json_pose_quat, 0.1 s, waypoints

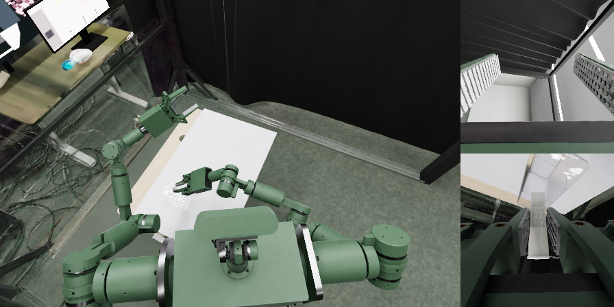R 422 238 161, 16 73 -66, -98 7 -16, 21. L 625 116 531, 43 -86 27, 13 36 92, 84. Camera -113 14 1265, 54 -3 -84, -8 -100 -2
{"right": {"position": [0.422, 0.238, 0.161], "rotation": [0.347, -0.643, 0.646, 0.221], "gripper": 0.021}, "left": {"position": [0.625, 0.116, 0.531], "rotation": [0.794, 0.562, 0.221, 0.074], "gripper": 0.084}}

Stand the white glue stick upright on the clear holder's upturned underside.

{"right": {"position": [0.422, 0.239, 0.160], "rotation": [0.343, -0.622, 0.665, 0.232], "gripper": 0.010}, "left": {"position": [0.626, 0.117, 0.532], "rotation": [0.794, 0.560, 0.222, 0.074], "gripper": 0.085}}
